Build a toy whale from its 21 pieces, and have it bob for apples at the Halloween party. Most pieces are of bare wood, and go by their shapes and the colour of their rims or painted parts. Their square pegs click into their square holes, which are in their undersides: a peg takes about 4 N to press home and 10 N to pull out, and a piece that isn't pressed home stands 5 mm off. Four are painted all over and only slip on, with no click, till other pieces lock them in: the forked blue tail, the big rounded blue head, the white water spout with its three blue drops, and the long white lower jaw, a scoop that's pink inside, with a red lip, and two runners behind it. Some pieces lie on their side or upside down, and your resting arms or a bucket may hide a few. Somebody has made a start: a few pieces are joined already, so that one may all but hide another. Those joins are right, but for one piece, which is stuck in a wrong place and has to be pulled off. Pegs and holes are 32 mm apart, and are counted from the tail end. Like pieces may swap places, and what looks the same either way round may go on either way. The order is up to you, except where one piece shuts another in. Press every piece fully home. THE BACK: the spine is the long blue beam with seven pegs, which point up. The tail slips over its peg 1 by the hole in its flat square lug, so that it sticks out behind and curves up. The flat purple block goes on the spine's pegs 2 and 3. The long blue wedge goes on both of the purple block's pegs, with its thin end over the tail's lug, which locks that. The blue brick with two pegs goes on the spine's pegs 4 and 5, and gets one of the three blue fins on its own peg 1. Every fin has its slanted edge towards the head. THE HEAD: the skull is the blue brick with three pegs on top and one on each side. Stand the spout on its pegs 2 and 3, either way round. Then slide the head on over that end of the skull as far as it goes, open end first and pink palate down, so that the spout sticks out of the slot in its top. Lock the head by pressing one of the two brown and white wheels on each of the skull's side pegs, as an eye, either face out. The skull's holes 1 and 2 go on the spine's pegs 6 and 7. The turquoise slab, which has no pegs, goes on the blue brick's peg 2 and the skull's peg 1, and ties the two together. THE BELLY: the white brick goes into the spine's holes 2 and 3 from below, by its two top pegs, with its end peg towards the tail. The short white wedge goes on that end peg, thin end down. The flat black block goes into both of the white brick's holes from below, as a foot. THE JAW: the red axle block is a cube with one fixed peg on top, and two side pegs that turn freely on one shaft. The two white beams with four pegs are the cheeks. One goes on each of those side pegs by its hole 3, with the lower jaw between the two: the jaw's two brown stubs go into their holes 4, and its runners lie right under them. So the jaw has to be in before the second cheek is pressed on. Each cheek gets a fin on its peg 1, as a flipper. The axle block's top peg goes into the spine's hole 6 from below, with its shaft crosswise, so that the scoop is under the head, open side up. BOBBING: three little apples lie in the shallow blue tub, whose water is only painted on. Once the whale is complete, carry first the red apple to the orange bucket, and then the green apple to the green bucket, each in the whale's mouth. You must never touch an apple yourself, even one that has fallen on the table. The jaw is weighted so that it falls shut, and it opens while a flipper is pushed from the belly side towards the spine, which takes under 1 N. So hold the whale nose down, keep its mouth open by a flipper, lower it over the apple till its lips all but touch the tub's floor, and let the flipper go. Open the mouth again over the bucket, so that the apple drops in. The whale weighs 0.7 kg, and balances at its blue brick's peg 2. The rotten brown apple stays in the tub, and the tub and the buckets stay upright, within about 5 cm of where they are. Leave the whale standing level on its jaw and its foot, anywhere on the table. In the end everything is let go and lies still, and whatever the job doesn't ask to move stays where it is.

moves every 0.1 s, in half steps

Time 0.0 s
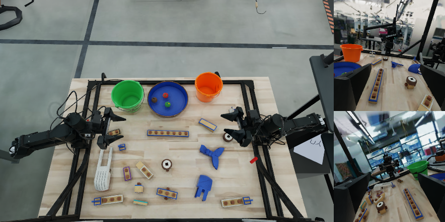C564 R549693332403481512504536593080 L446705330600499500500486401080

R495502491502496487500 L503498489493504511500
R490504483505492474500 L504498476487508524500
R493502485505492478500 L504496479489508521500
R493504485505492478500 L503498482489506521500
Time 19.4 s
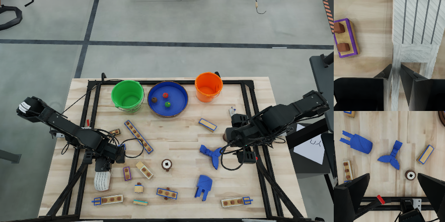C564 R559701310475597500496499600080 L421750297501597476400500495012

L498470501
L498440501
L500424500
L494426501
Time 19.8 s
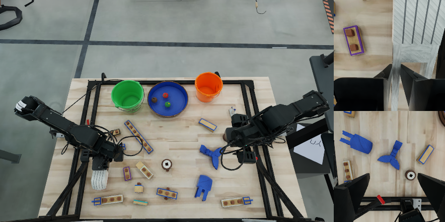C564 R559701310475597500496499600080 L421739297501597476400499495012

L502452499
L500484500
hold
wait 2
L502500499499500498490
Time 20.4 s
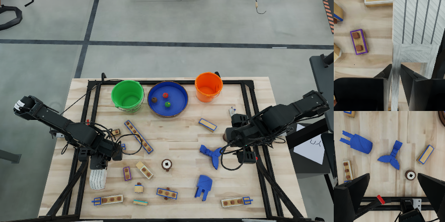C564 R559701310475597500496499600080 L421735297501597476400500495012

L513498494498504492490
L529496490494510487490
L544494483492516479490
L558488479491520470490
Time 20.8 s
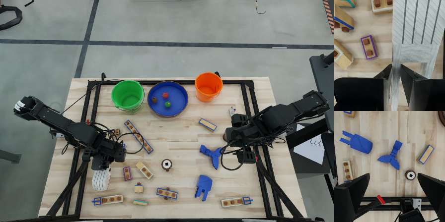C564 R559701310475597500496499600080 L428734295509595472401511503012

L570482477490524464490
L581476475491528459490
L589468474493530453490
L596460473496532446490
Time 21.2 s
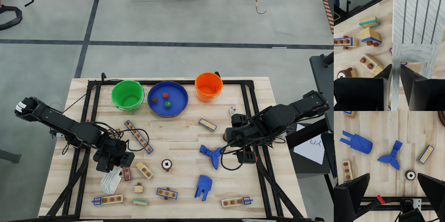C564 R559701310475597500496499600080 L444729290530588462410539520012

L601450474497534441490
L603442478501534436490
L604434482505534431490
L599426487511532428490
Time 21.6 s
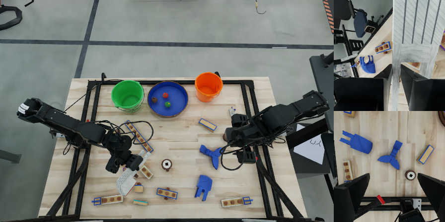C564 R559701310475597500496499600080 L464719286555570453442572539012

L595418492514528426490
L588412496517526424490
L582406500522522424490
L572404503524518423490
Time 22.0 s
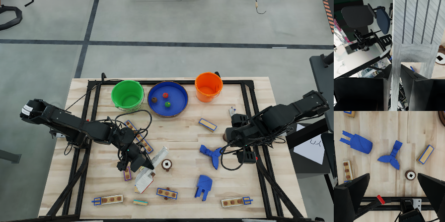C564 R559701310475597500496499600080 L481703285574542448492583556012

L563402508526514423490
L554404512528512427490
L543406514530506430490
L532414514531502435490
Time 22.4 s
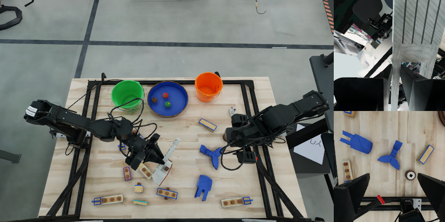C564 R559701310475597500496499600080 L491686287584513447534563569012

L524420516528500439490
L516428516527498444490
L510438513524496451490
L506446510519496458490
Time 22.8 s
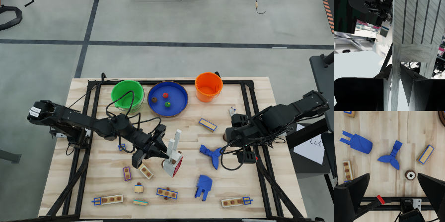C564 R559701310475597500496499600080 L495673290585491448552534579012

L503458510515496467490
L501468509512496477490
L499480503508498486490
L498488501503500493490
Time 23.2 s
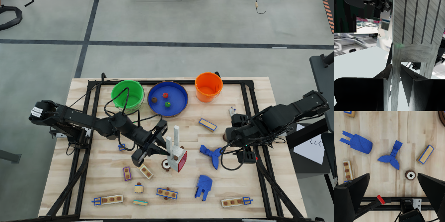C564 R559701310475597500496499600080 L496668291584483448554521581012

L498494501
hold
L499496498
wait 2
L502506499
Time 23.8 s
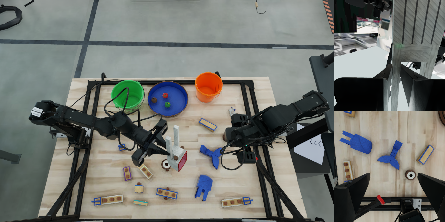C564 R559701310475597500496499600080 L496668291584483448554520581012

L509526499
L513556499
L515582498
L511594498
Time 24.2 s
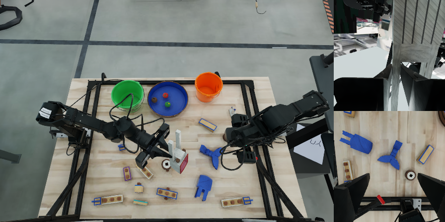C564 R559701310475597500496499600080 L498680291584483448554520581012

L504598500
L496594500
L491580501
L488560500
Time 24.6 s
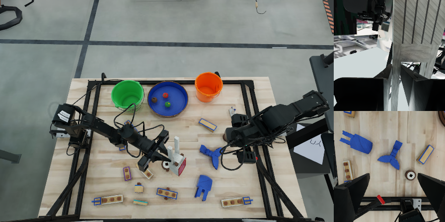C564 R559701310475597500496499600080 L497697291584483448554520581012

L491538501
L496516500
hold
hold
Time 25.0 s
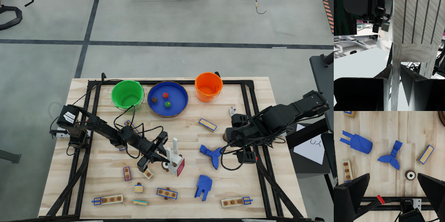C564 R559701310475597500496499600080 L496700291584483448555520581012

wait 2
R493502500501502502500
R473506498507506508500
R448512494511514514500
R423514488514522524500
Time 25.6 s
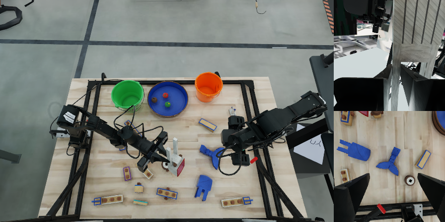C564 R552702309469595506503494600080 L496700291584483448555520581012

R407516481516526535500
R396516474516530542500
R395514465513534548500
R402512457509534553500
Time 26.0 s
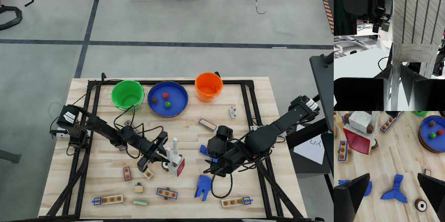C564 R532705303446580525526489596080 L496700291584483448555520581012

R412508450503534556500
R424506448499532557500
R440502447495530557500
R457502451493524551500
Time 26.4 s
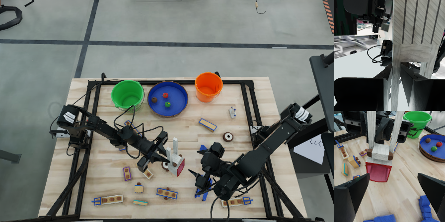C564 R518706293426555538548504588080 L496700291584483448555520581012

R473502458492520545500
R484502470492514533500
R493500481495508519500
R498500492498504508500
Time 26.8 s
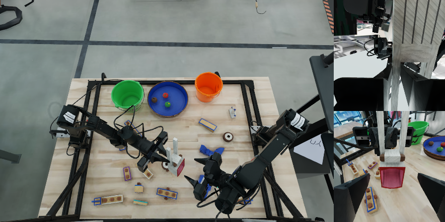C564 R515706288419541542553517583080 L496700291584483448555520581012

hold
hold
hold
hold
R487508506
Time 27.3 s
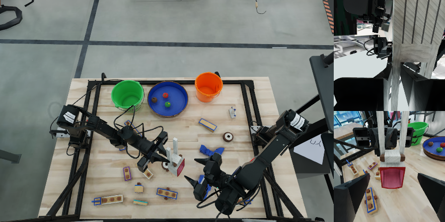C564 R514707288419540543553518583080 L496700291584483448555520581012

R461520517
R444528527
R453524526
R478512513
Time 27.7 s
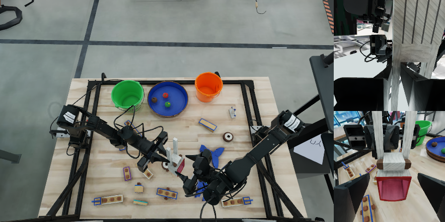C564 R506711292419540543553518583080 L496700291584483448555520581012

R497502502
hold
hold
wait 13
R492504502500498500492
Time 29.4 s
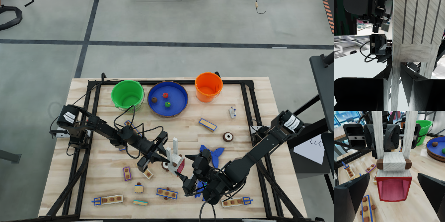C564 R505711292419541543553518583079 L496700291584483448555520581012

R487508506499498498492
R485510509499500498495
R488508507
R488506507499498498500
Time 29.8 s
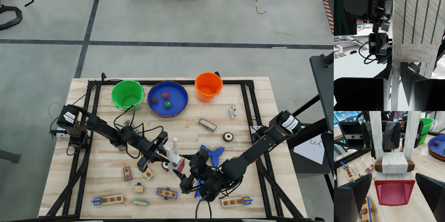C564 R503713294419542542553518583073 L496700291584483448555520581012

R490504506
R491504505
R491504505
R492506502
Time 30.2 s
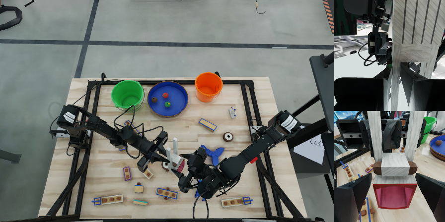C564 R501714295419542541552518583073 L496700291584483448555520581012

R490506503
R493502504
R491502505
R495502503
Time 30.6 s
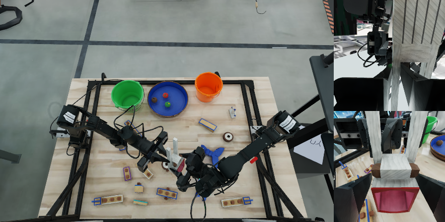C564 R500715295419542541552518583073 L496700291584483448555520581012

R494502501
R493502504
R493504504
R493504504
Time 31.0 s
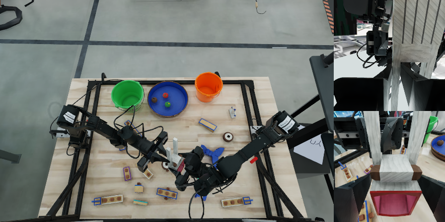C564 R499715296419542541552518583073 L496700291584483448555520581012

R493504504
R493504504
R495502503500500500472
R498498501500500500472
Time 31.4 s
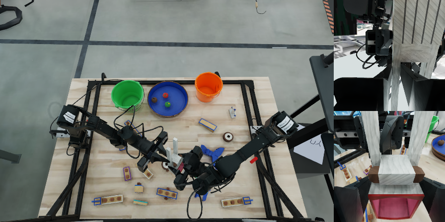C564 R498716296419542541552518583061 L496700291584483448555520581012

R498498501500502500482
R500500500500500500485
R498500501500500500485
R500500500500500500485
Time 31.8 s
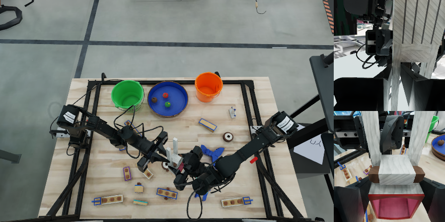C564 R498716296419542541552518583060 L496700291584483448555520581012

hold
hold
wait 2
L500500500500500500520
L499500498500500500520
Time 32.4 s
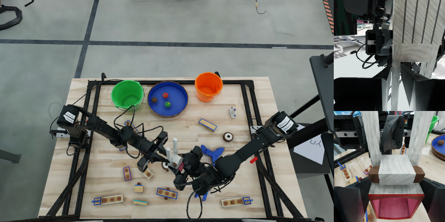C564 R497716296419543541552518583060 L496700291584482448555520581021

L496500505500500500516
L490502506
L486504508
L489506504
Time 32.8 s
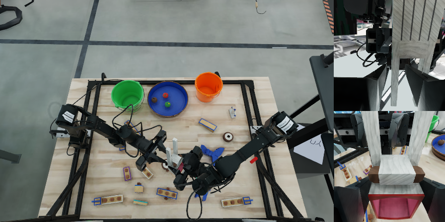C564 R497716296419543541552518583060 L494700292584482448555520581030

L491504505
L492504502
L491504505
L490504503
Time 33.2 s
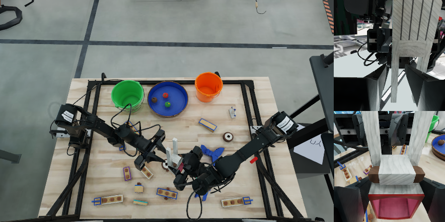C564 R497716296419543541552518583060 L492700293584482448555520581030

L490504503
L492504502
L493502504
L492504502
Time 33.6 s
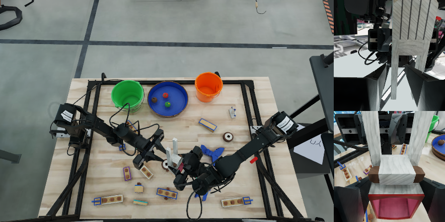C564 R497716296419543541552518583060 L491701294584482448555520581030

L491504505
L490504503
L490504503
L492504502
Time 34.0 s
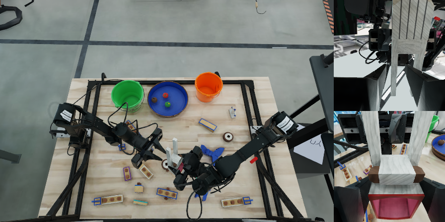C564 R497716296419543541552518583060 L489701295584482448555520581030

L495504503
hold
hold
hold
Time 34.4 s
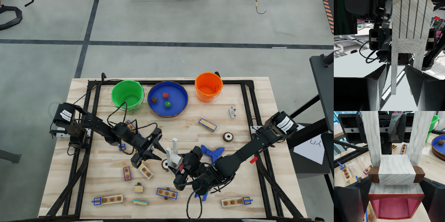C564 R497716296419543541552518583060 L489701296584482448555520581030

hold
L481478504
L463452508
L453442512
L453442512
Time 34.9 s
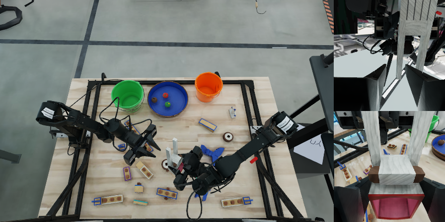C564 R497716296419543541552518583060 L482692297584482448555520581030

L474466507
L492490502
hold
hold
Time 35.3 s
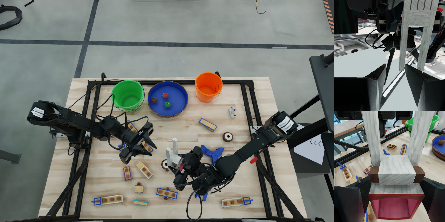C564 R497716296419543541552518583060 L480689298583482448555520581030

hold
L502502485496504505500
L509516445483510518500
L513530397466518532500
L505544361457524545500
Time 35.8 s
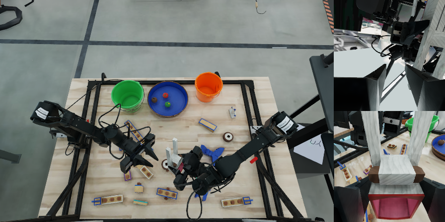C564 R497716296419543541552518583060 L481693284581486443557540572030

L491550349459524548500
L482548366467520543500
L482532408480512528500
L493512465491504512500
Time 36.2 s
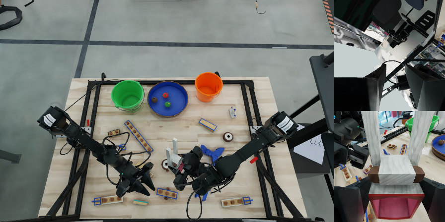C564 R497716296419543541552518583060 L478701261577495436550566555030

L500502496
hold
hold
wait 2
R518476506
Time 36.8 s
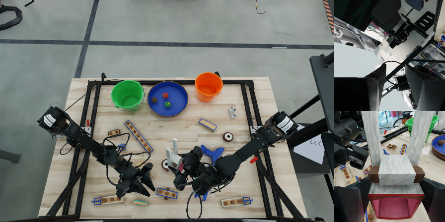C564 R498716297420543541552518583060 L478701261577495437550567556030

R535452512
R543440514
R544444515
R528468509
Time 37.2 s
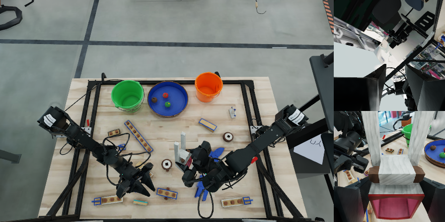C564 R506705299419543541552518584060 L478702261577495437550567556030

R509488504
hold
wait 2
R498504501501500497490
R492520502499498491490
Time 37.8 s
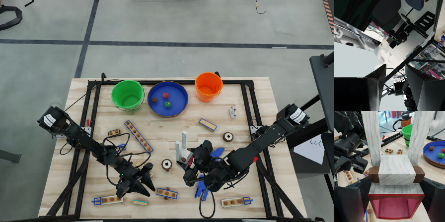C564 R506705299420544541552517584060 L478701261577495437550567556030

R486538504498496480490
R483558510493494469490
R485572514490494460490
R489586516487496454490
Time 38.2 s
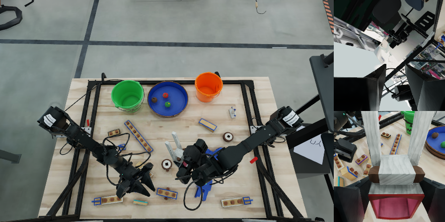C564 R503718302431563536553510584060 L478701261577495437550567556030

R495594519482498448490
R506598525478500443490
R517594525470502443490
R525588522467508441490
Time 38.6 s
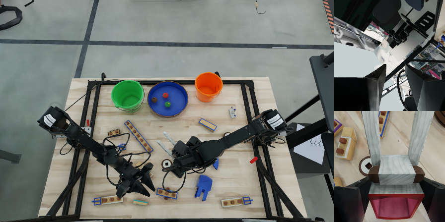C564 R506737306462589524557503582060 L478701261577495437550567556030

R532578518463512443490
R537564515461514447490
R538550510461516451490
R535536507462518455490
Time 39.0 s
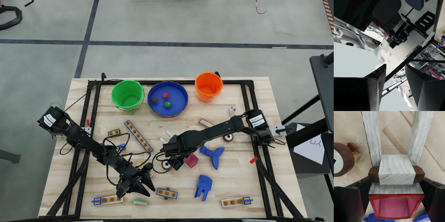C564 R514750309498600500566501575060 L478701261577495437550567555030

R530526503466518462490
R523514500471516471490
R516508500479514477490
R508502498486508488490
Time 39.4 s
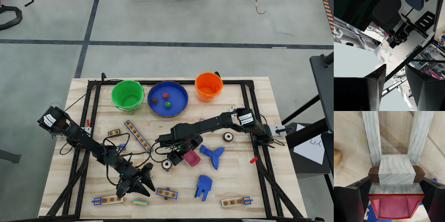C564 R519752309516597482574500567060 L478701261577495437550567556030

R503502498494502494490
hold
hold
hold
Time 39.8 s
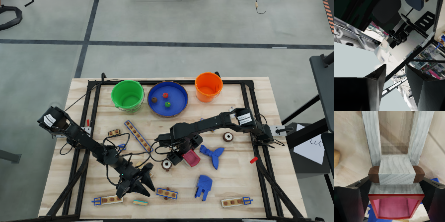C564 R519753309517597481574500567060 L478701261577495437550567556030

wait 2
R500508500
R501518497498502501490
R503522498
R501516497
R500510500
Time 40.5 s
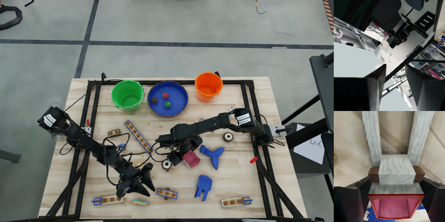C564 R519756308517597480575501567060 L478701261577495437550567556030

R500508500
R500506500500500500519
R502504499500500500519
R503502501499500498515
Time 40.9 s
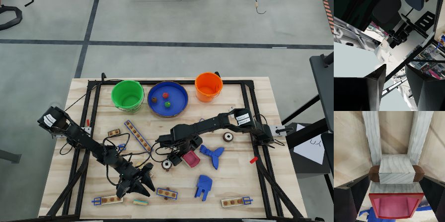C564 R519757309517597480575501567077 L478701261577495437550567555030

hold
hold
hold
hold
R499490503
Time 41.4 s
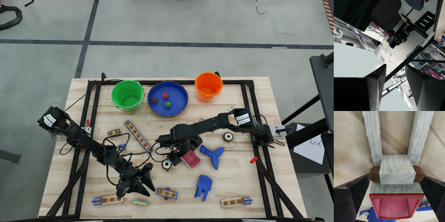C564 R519757309517596480575501566077 L478701261577495437550567555030

R498482504
R494472506
R495472503
R496472505
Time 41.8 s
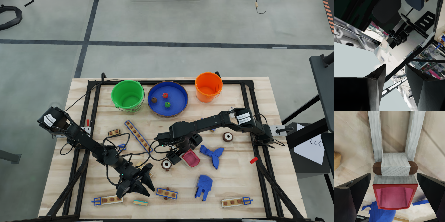C564 R518752309517596480575501566077 L478701261577495437550567556030

R496472505
R498452504
R499432503
R500454500
